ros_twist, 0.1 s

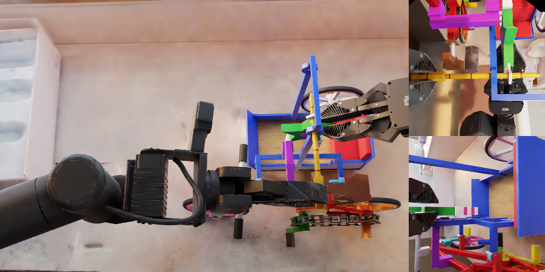R 413 -157 208, -1 83 -56, -100 -1 0, 14. L 290 -125 260, 1 -96 -26, 0 -26 96, 14. Camera 159 0 909, 32 6 -94, 2 -100 -6

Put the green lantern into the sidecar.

right_twist: {linear: {x: 0.000, y: 0.000, z: 0.000}, angular: {x: 0.00, y: 0.00, z: 0.00}}
right_gripper: {position: 0.010}
left_twist: {linear: {x: 0.034, y: -0.002, z: 0.004}, angular: {x: 0.00, y: 0.00, z: 0.00}}
left_gripper: {position: 0.000}
